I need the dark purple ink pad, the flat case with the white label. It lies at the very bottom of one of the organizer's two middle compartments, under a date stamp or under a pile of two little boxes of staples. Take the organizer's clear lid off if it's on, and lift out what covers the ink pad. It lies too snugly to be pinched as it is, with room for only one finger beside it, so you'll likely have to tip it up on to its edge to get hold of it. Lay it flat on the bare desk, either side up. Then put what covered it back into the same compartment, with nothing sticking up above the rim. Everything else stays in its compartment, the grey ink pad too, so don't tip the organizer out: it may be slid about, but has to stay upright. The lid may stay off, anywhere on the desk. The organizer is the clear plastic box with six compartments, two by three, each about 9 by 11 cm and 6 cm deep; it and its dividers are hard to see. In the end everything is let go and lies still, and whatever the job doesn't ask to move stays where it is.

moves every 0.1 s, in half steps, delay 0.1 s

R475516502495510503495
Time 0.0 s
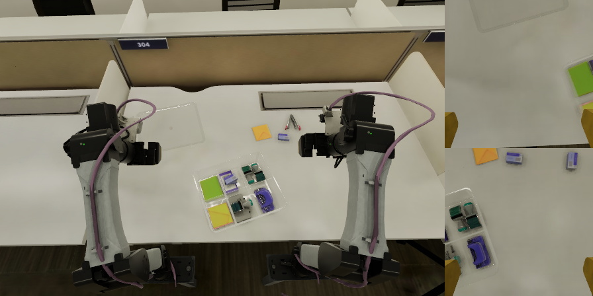C558 R570652348498589546600501502095 L434653344501589546600499500094

R451534504492522506495
R437544504490528508490
R439544505490538508490
R442538508492546506490
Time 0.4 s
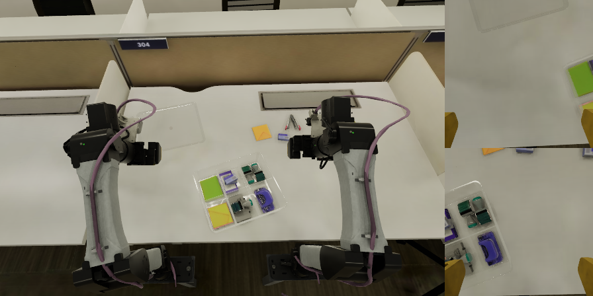C558 R562658348497591541600504500087 L434653344501589546600499500094

R446538511492546506490
R446546511490548506490
R446550511490550506490
R446546511491548504490
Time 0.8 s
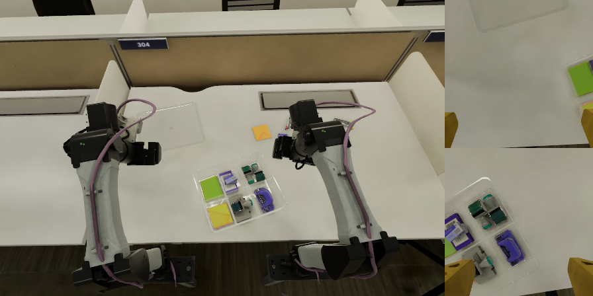C558 R549665348500594535598507481069 L434653344501589546600499500094

R444546510490548506490
R442546510490548506492
R444546508490546506500
R440546507491546504500
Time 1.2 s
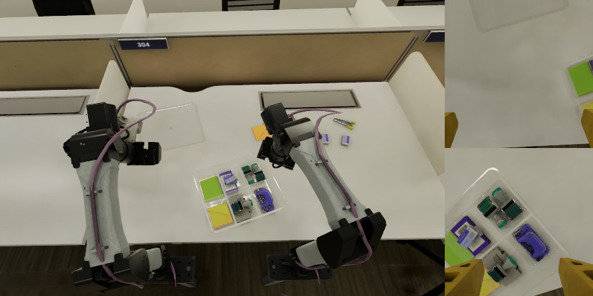C558 R538673349503596528593508463057 L434653344501589546600499500094

R440548507491546504500
R440544507491544504500
R439540511491544504500
R437536512492544506500
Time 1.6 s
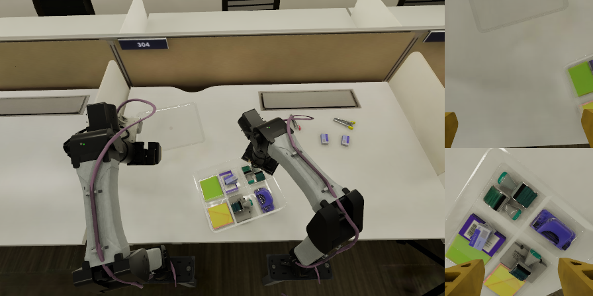C558 R528682349505598520586507449056 L434653344501589546600499500094

R435534510494542507500
R432538507492542508500
R429538504489542510500
R428538506489540510500
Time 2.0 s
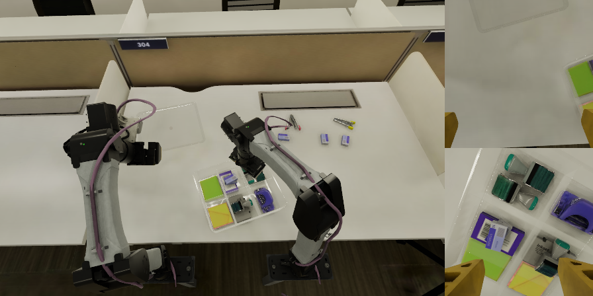C558 R516690351506599514573505432056 L434653344501589546600499500094

R429542502487540509500
R430544500485540509500
R436542500486538507500
R455528499490528506500
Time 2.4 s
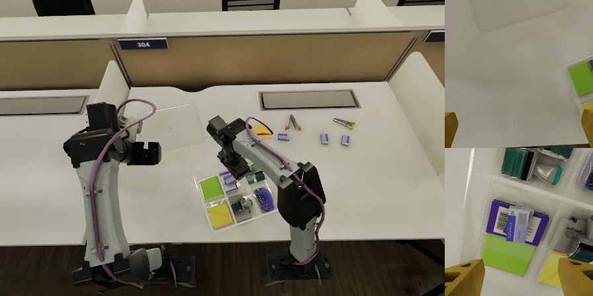C558 R505698352503600508559505420056 L434653344501589546600499500094

R474528495491524504500
R487528495493520502500
R491534496494516500500
R496540493492512498500
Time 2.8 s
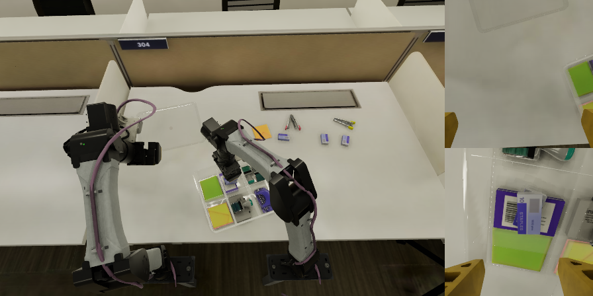C558 R500701353500600505550505414056 L434653344501589546600499500094

R499540489490510497500
R499536489490508497500
R501532490490508497500
R503530488491508496500
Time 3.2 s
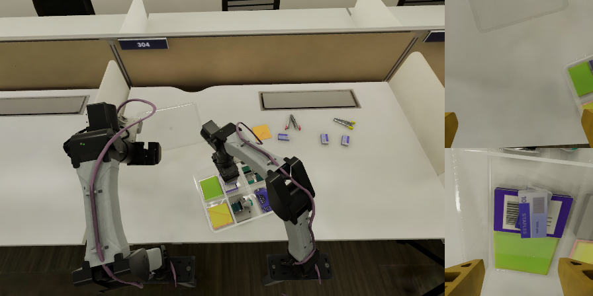C558 R498706353498600504545505411056 L434653344501589546600499500094

R504530486491506496500
R505528487491506496500
R505524487491504494500
R507518487491502494500
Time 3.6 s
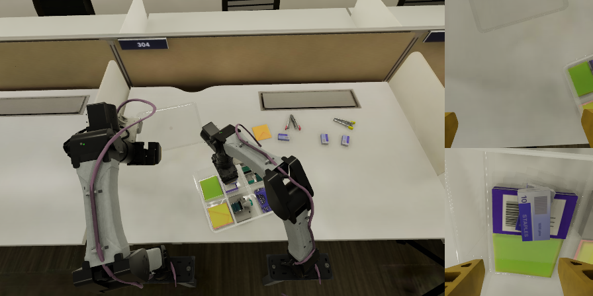C558 R498709353497600503543504410056 L434653344501589546600499500094

R509514488493502494500
R509512488493502494500
R509512488493502494500
R510510486493500494500
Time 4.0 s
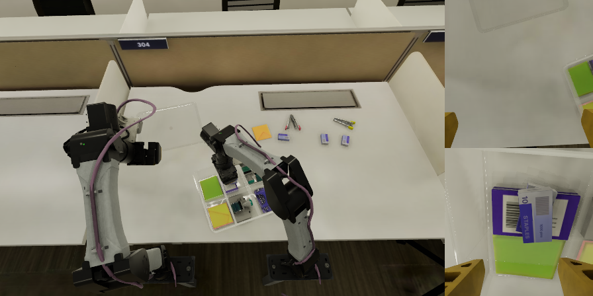C558 R497710353497600503542504409056 L434653344501589546600499500094

R510510486491500494500
R510510486491500494500
R510510486491500494500
R510510486491500494500
R510508486491500494500
R512510487494500492500
R512510487494500492500
R512510487494500492500
R512510487494500492500
R512510487492500492500
R511508488494500492500
R509506488493500494500
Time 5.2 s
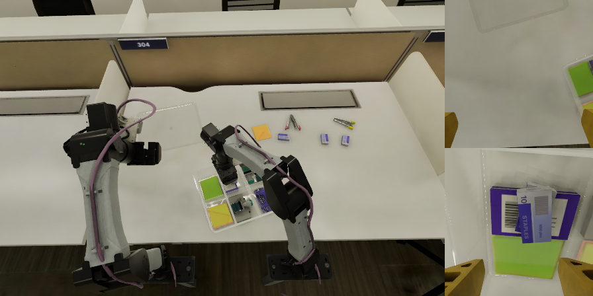C558 R497710353497600502542503409056 L434653344501589546600499500094

R508504492495500495500
R508504492495500495500
R508502492495500495500
R508502492495500495500
R508502492495500495500
R506502491495500495500
R506502491495500495500
R506502493
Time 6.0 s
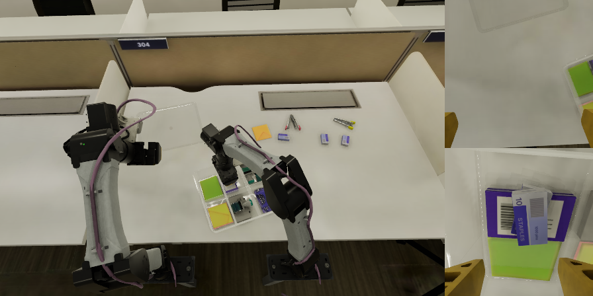C558 R498711352498600501542502409056 L434653344501589546600499500094

R503500497
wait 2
R518512501499502498500
R534524505
R532524504
R525526508
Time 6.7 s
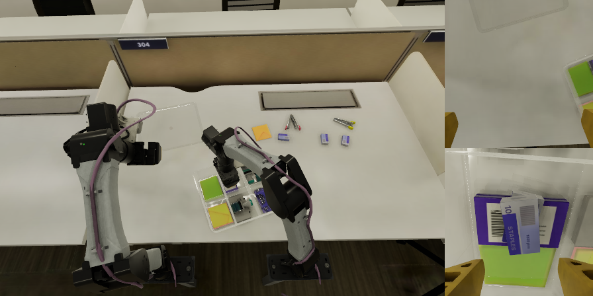C558 R500714351500600498542498409056 L434653344501589546600499500094

R511524513505500503500
R508530510505500503500
R505518512505500503500
R503516513507500504500
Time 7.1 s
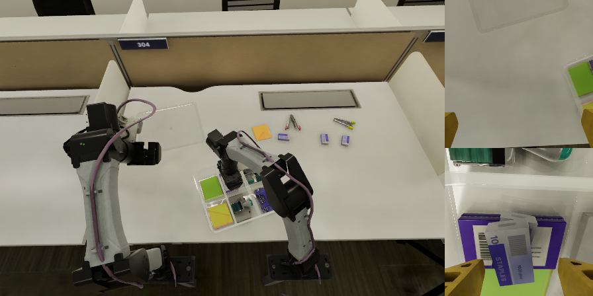C558 R503719351501600497541497409056 L434653344501589546600499500094

R501516513505498503500
R502518509
R501518511
R504522507
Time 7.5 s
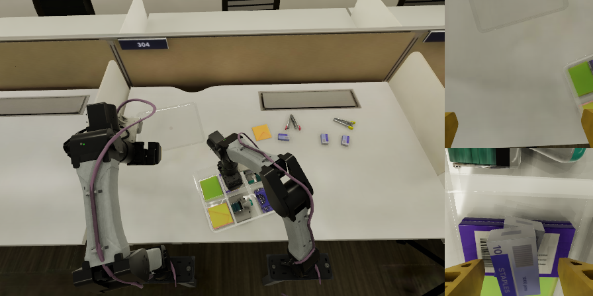C558 R503721352500600499541499409056 L434653344501589546600499500094

R505524505
R507524504
R506516502
R506510502
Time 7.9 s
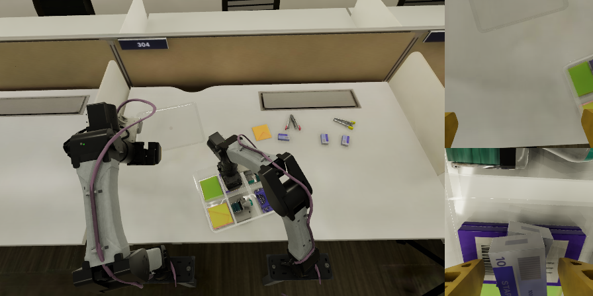C558 R502723352499600500541500409056 L434653344501589546600499500094

R506506502
R508506502
R508506502
R508506502
R506506502
R506506502
R506506502
R506506502
R506506502
R506504502
R504504501
R504504499
R502504499
R504502499
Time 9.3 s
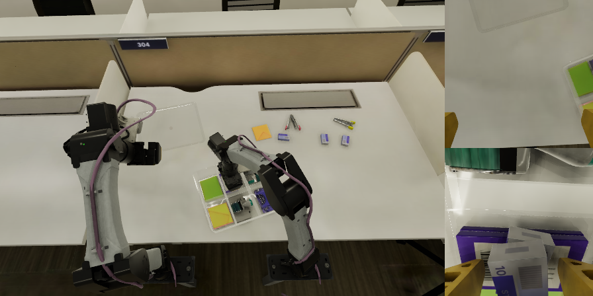C558 R503724352499600500541500409056 L434653344501589546600499500094

R504502499
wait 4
R502500499501500498495 L500500500500500500495
R502500499501500498495 L500500500500500500495
R502498501501500498490 L500500500500500500490
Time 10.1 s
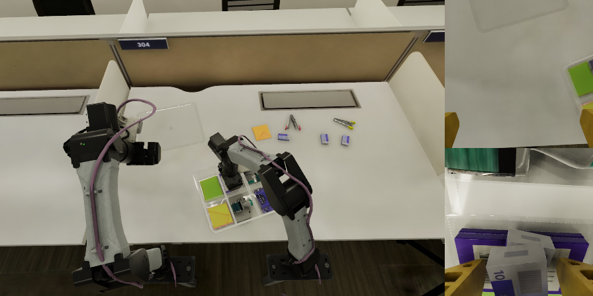C558 R503724352499600500541500409053 L434653344501589546600499500091

R502498501501500498490 L500500500500500500490
R502498501501500498490 L500500500500500500490
R502498501501500498490 L500500500500500500494
R502498501501500498490
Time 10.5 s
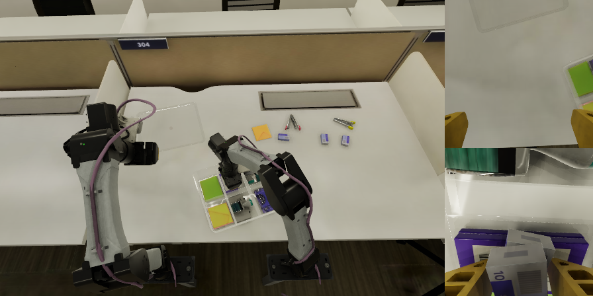C558 R503724352499600500541500409038 L434653344501589546600499500078

R500498500500500500490
R500498500500500500490
R500498500500500500490
R500498500500500500490
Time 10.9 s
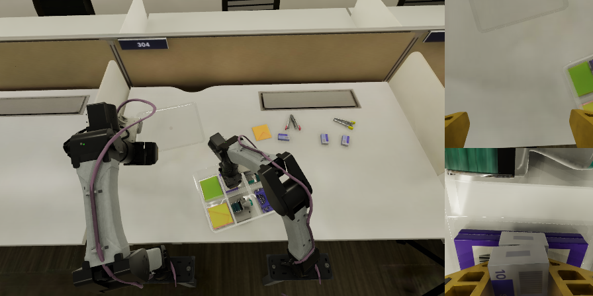C558 R503724352499600500541500409029 L434653344501589546600499500076

R500498500500500500490
R500498500500500500495
R500498500500500500495
R500468500500500500495
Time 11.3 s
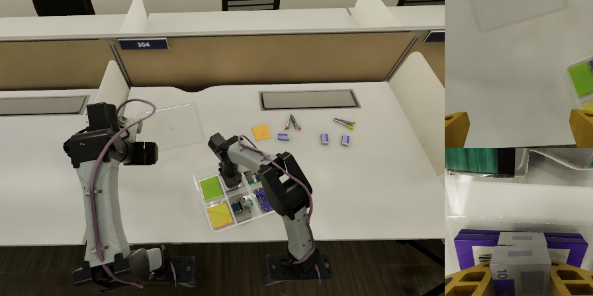C558 R503724352499600500541500409028 L434653344501589546600499500076

R500438500500500500505
R499412502
R515400512
R537400518503496503500
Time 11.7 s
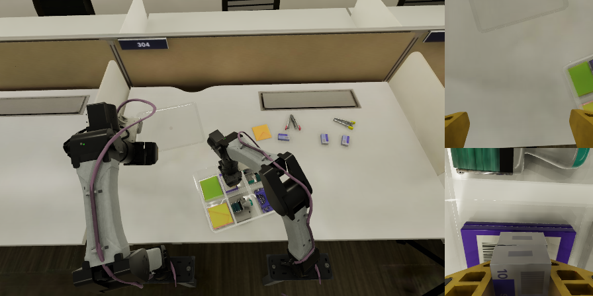C558 R503719352501600498541498409028 L434653344501589546600499500076

R549410517503496503500
R562432522503484503505 L524516504496496499500
R568454524503474503500 L550534507490494499500
R575468528505464503505 L570548510486490498500
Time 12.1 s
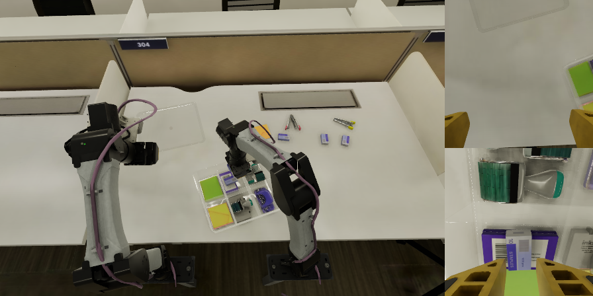C558 R512710356501600497543497410023 L436655344501589545600500499076

R500500500500500500500 L500500500500500500500
R500500500500500500500 L500500500500500500500
R485498494 L490494499
L516496500502506501500
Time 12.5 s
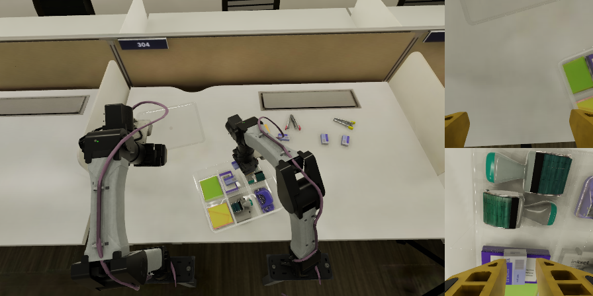C558 R517710358502600497547496412022 L440658344501591541600499499076

L508496500
L500496500
L498496499
L499496498
L499496498
R528480520504498499500 L499496498
R557460535507492496500 L499496498
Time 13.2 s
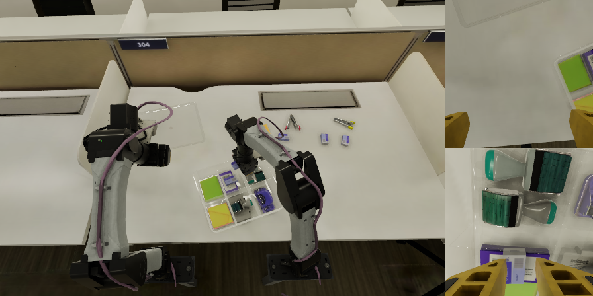C558 R517710358502600497547496412022 L442658344502591541600499496076

R578460549518484488500 L501496498
R585468553525474482500 L499496498
R561478535523472481500 L499496498
R562478539528468480500 L501496498
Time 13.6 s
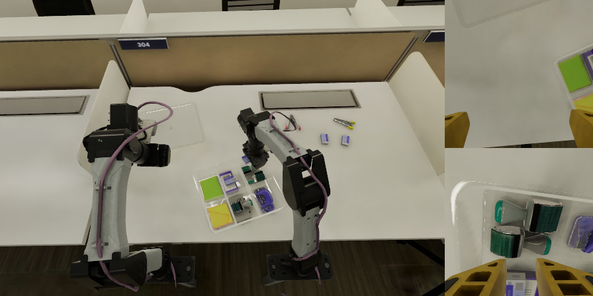C558 R529707364506600500550497414022 L442658344502591541600499496076

R565476550534466480500 L501496498
R556478548531472483500 L499496498
R566478556536472482500 L498496499
R567476561539468479500 L499496498
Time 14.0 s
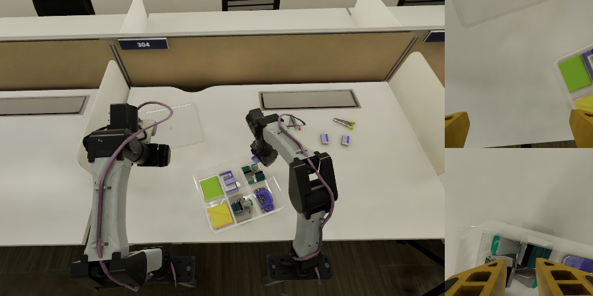C558 R538707368514599510561499421022 L442658344502591541600499496076

R555476551534472482500 L499496498
R561472561536472480500 L501496498
R565472569540468480500 L501496498
R555474558536472480500 L499496498
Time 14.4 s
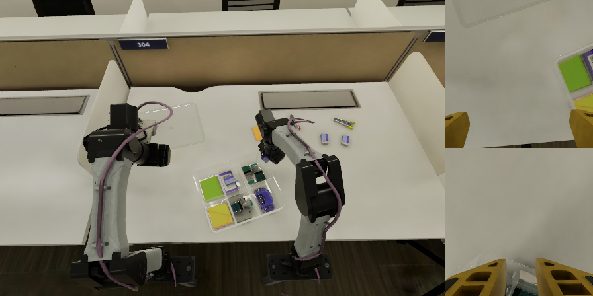C558 R546708372519596519569501428022 L442658344502591541600499496076

R562470564539472479500 L499496498
R564464572543468478500 L501496498
R551464565540472481500 L501496498
R559472567541472478500 L499496498
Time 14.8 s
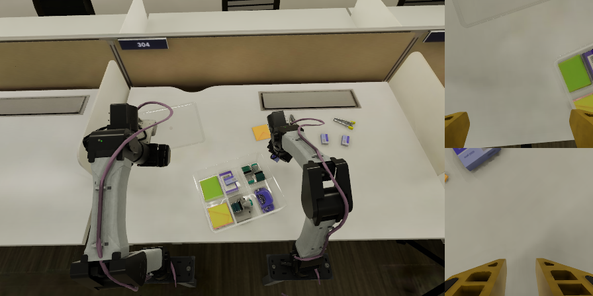C558 R558710377523592532579502438022 L442658344502591541600499496076

R559478573545468477500 L498496499
R547478564540474480500 L498496499
R541492564543472478500 L501496498
R530500568549468480500 L501496498
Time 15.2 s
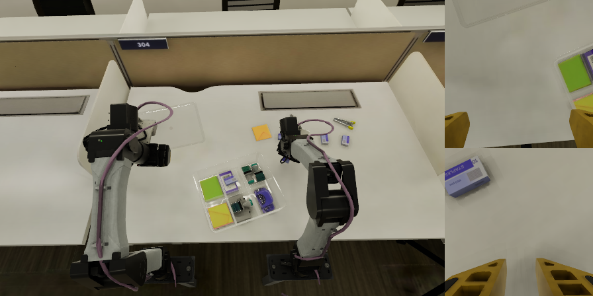C558 R568714381526586543585501448022 L442658344502591541600499496076

R520502559544472481500 L499496498
R511504554539478485500 L499496498
R501500558538482489500 L499496498
R496508548533484492500 L499496498
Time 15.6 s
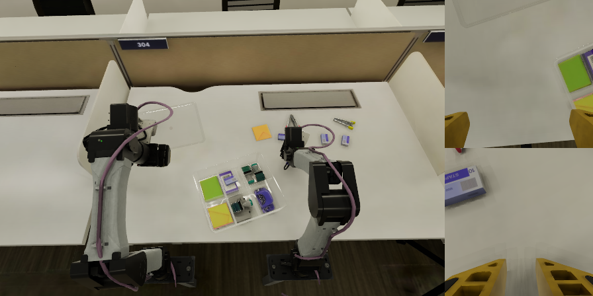C558 R571720384527579555591499458022 L442658344502591541600499496076

R497512536527486492500 L501496498
R497504534526490494500 L500496500
R497496536526490496500
R498488532523494498500
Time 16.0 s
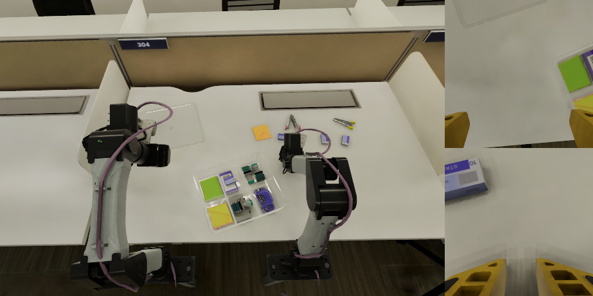C558 R571726386526575560593498463022 L442658344502591542600499496076

R496488530521494499500
R495490526519496499500
R496496524516496500500
R497502520515496500500
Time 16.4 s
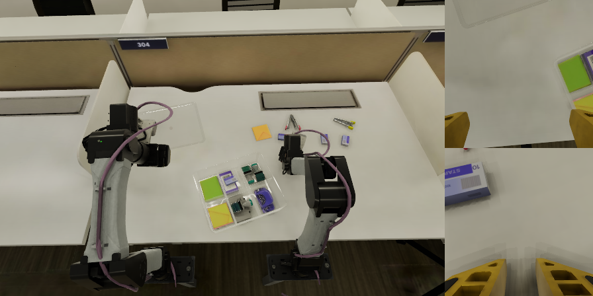C558 R571726387526573563593498464022 L442658344502591542600499496076

R495498519515496500500
R496498515512496501500
R495498511508498500500
R496498509508498500500
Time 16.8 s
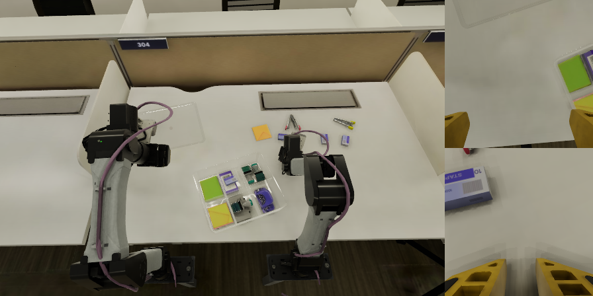C558 R571727389526571566593499464022 L442658344502591542600499496076

R496498507508498500500
R496498507508498500500
R496498507506498500500
R496498507506498500500
R496498507506498500500
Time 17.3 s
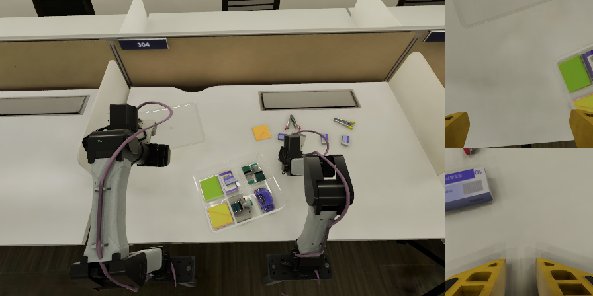C558 R571727389526571566593500464022 L442658344502591542600499496076

R496498507506498500500
R496498507506498500500
R496498507506498500500
R496498507506498500500
R497498505
R497498503
